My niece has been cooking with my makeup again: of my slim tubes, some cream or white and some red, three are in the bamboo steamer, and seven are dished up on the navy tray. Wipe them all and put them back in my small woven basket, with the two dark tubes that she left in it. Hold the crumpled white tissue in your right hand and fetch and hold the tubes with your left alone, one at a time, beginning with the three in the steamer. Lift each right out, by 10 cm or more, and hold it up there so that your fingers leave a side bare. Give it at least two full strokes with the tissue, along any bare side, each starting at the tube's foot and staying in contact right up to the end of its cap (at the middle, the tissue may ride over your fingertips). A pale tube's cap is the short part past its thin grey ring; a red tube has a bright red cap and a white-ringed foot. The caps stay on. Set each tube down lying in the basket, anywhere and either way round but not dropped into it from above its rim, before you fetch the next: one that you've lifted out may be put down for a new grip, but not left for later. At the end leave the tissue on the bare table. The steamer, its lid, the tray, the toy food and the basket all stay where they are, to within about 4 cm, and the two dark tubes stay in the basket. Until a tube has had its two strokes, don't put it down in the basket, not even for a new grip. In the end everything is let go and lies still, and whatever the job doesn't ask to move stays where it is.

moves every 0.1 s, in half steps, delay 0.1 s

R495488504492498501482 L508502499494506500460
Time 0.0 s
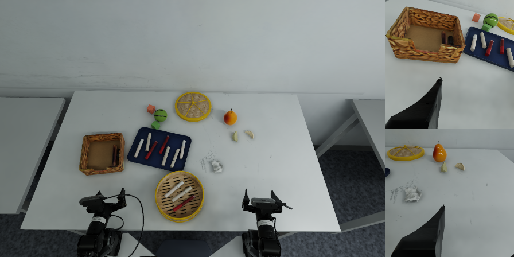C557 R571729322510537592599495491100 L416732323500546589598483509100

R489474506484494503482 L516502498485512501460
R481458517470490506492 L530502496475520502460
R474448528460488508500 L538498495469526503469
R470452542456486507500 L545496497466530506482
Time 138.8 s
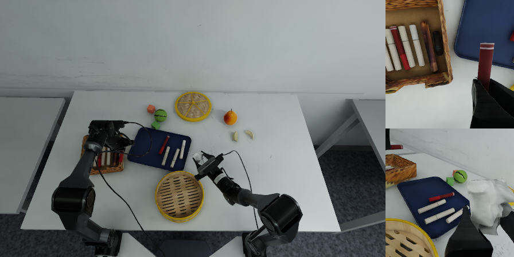C557 R510722361446525580580485558043 L420723367502599513600498500013

R569480544500514500500 L419522518497492516490
R567478544503516501500 L419520518499492515490
R567478544503516501500 L420516520499492515490
R569480544503516501500 L419512523502494516490
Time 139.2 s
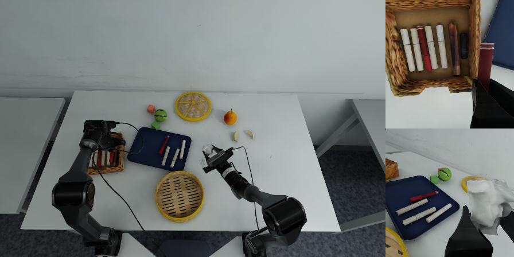C557 R521720368453525585585485551043 L406728369494599510600506505013

R569480544500516500500 L420512524502494516490
R546484528500510500500 L420514524502494516490
R524490513 L420516524501494515490
R510492503 L421524522501494515490
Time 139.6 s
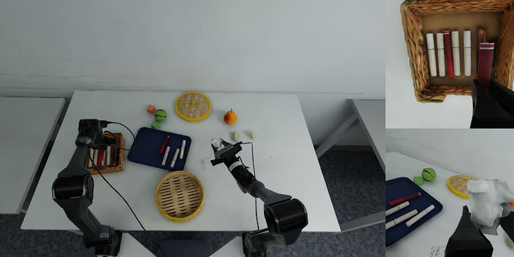C557 R529719374459526587588485546043 L394732372485599508599514509013

R506492500 L425530521502492516490
R504490501 L434540517501494515490
R504490501 L441548514502494512490
R504492501 L454554508503496508490
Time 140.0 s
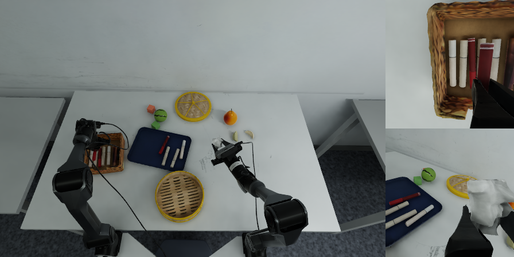C557 R529718374459525587588485546043 L383739374477597508597522511013

R504494501 L467554503
L475546502
L485528501
L489522500
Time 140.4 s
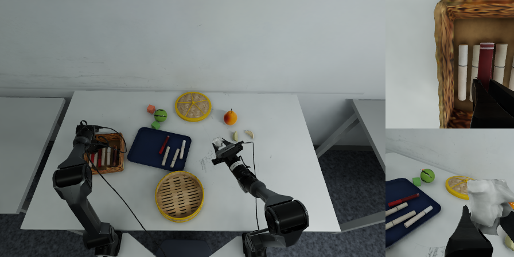C557 R529718374459525588588485545043 L378747375476597508597523512013

L489520500
L489522500
L491520499
L493518498
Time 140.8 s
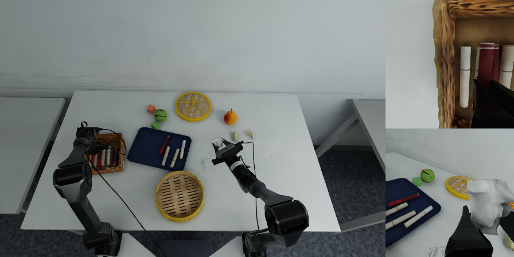C557 R529718374459525588588485545043 L377751375476597508597523512013

L493516498
L492516496
L492514496
L493508498
